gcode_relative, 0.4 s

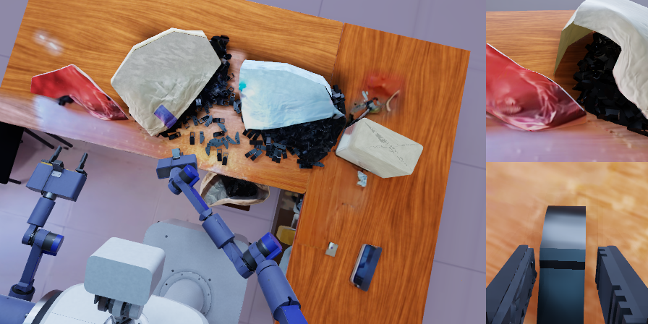R 480 139 323, 44 25 -86, 39 -92 -6, 25. L 386 426 593, 94 -1 -33, -1 -100 -1, 82. Camera 385 -164 1671, 10 3 -99, 23 -97 0

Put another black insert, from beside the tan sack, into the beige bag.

T1 G91 G1 X0.4 Y0.9 Z0.7 A0.1 B-0.2 C0.1 S5.3
